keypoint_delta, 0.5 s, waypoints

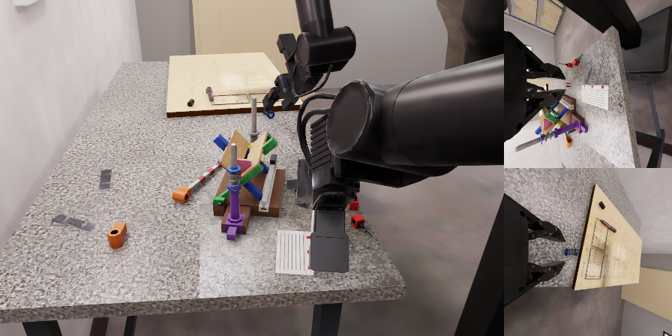R 73 446 1197, -27 71 66, 93 1 37, 50. L 113 397 600, 7 71 71, -100 0 9, 25. Camera 499, 0 48 88, 100 0 0

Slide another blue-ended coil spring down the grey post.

R489535532514500505490499495 L500500500495500500504500500
